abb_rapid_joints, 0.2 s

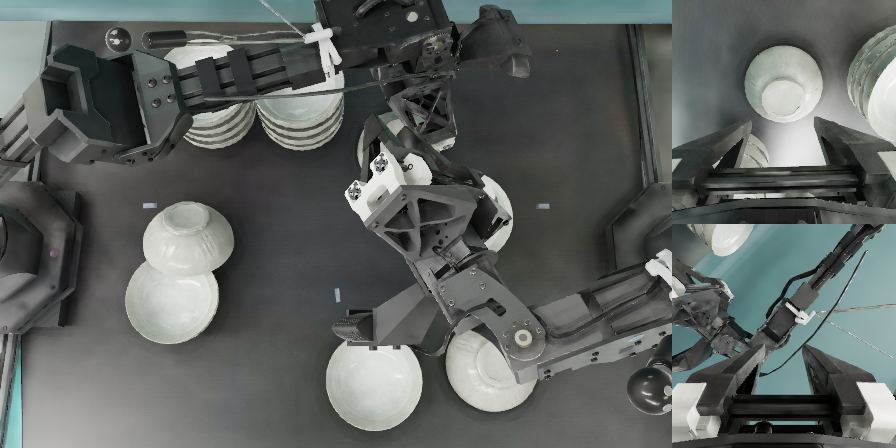R joints 22 2 11 -73 83 -29, 45 -42 327, 87 40 -29, -8 69 72, 37. L joints 17 51 -54 0 93 -3, 163 -78 104, 0 1 -100, -94 -34 0, 64. Camera -162 -4 799, 26 1 -96, 1 -100 -1
T_ROB_R: MoveAbsJ [22.1,2.5,10.6,-73.0,82.6,-29.5], vmax, fine, tool0;
T_ROB_R: g_MoveTo 37.0;
T_ROB_L: MoveAbsJ [17.1,51.3,-54.2,0.5,93.4,-3.1], vmax, fine, tool0;
T_ROB_L: g_MoveTo 63.8;

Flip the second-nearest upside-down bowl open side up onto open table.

T_ROB_R: g_MoveTo 37.6;
T_ROB_L: MoveAbsJ [16.9,51.3,-53.2,0.5,92.6,-3.1], vmax, fine, tool0;
T_ROB_L: g_MoveTo 64.6;
